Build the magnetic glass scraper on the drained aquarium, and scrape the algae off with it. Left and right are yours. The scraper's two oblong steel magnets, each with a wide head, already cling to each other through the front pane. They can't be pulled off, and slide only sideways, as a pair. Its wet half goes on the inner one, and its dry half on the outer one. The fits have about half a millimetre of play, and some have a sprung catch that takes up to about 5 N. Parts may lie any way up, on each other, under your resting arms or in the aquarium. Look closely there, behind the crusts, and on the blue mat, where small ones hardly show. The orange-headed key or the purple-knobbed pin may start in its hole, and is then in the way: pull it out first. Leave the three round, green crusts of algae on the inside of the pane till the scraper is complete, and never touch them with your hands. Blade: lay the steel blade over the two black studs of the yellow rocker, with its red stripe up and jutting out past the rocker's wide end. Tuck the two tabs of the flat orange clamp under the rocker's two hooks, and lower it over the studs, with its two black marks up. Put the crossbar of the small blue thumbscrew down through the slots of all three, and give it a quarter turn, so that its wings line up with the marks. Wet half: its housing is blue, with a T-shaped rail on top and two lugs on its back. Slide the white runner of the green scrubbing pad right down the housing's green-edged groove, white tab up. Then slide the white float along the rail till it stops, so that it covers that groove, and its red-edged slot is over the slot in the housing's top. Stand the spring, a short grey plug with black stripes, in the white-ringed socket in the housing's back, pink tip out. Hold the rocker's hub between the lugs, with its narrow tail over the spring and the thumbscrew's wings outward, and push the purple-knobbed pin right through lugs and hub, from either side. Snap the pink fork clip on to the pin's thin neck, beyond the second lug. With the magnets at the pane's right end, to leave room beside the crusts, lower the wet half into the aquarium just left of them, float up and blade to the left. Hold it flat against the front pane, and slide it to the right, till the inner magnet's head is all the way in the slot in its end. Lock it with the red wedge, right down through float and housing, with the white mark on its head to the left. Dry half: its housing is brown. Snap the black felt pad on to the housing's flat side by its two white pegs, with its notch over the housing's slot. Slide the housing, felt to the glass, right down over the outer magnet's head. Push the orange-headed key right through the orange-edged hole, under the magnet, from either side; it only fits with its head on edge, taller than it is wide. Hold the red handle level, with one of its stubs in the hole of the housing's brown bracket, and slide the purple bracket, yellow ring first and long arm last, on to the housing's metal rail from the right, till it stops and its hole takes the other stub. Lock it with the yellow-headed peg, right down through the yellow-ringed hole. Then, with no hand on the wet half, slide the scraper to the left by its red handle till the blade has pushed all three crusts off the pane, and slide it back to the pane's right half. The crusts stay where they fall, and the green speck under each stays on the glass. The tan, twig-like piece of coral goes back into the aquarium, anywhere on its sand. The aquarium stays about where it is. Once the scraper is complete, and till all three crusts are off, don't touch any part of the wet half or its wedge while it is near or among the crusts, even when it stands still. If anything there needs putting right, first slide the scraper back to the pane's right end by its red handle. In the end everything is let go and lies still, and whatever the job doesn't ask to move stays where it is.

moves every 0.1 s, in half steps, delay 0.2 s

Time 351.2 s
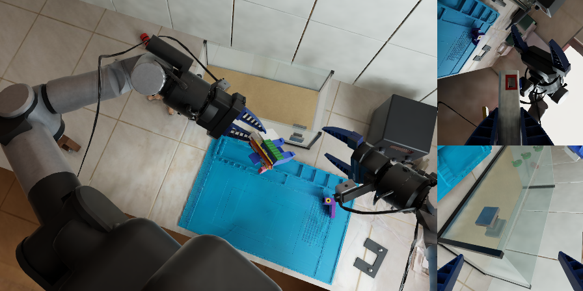C574 R567724317438547562473412540099e590670211 L524704315584542466554426540022e404679317

L492478517540518492490e500482504
L492482517534514494490e500484504
L492484514529512494490e499486503
L493488511523510495490e499490503
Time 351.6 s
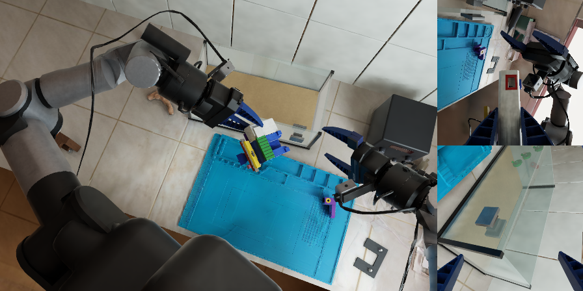C574 R567724317438547562473412540099e590670211 L522699317582547468552415509022e404676317

L496490509515506498490e501492502
L500492507509502499490e501494502
L500496504e500498500
hold
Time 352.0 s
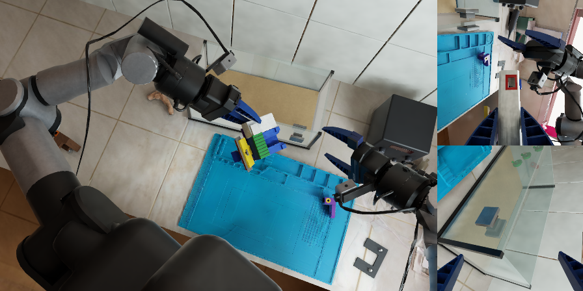C574 R567724317438547562473412540099e590670211 L521698319581549470551414496022e404674318

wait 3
Le501502502
L501500506506504499490e504502502
L506502510514508496490e508504505
L511504514519510493490e513504506
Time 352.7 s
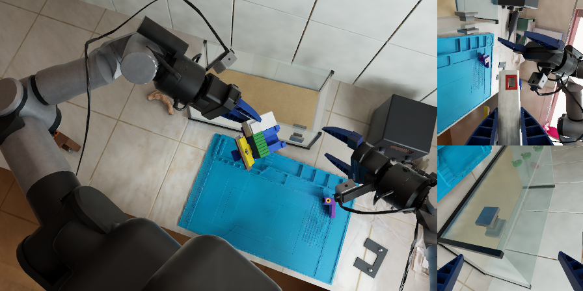C574 R567724317438547562473412540099e590670211 L521698319581550470550414492022e404674318

L512506516524512493490e516506507
L515508521529514494490e520506509
L516508523534518494490e524506513
L519510524535522492490e527506514
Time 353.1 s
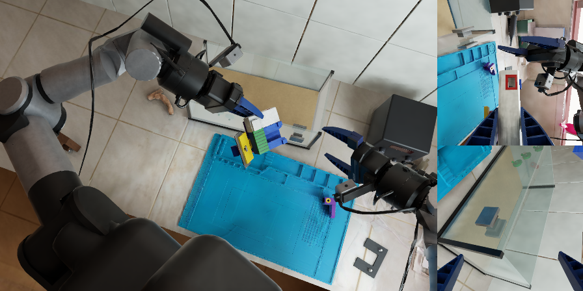C574 R567724317438547562473412540099e590670211 L523699323581551472544415472022e407675319

L522510524540524492490e529506513
L523512526542524493490e532504513
L525512525542526493490e533502512
L525512525544528494490e536502513
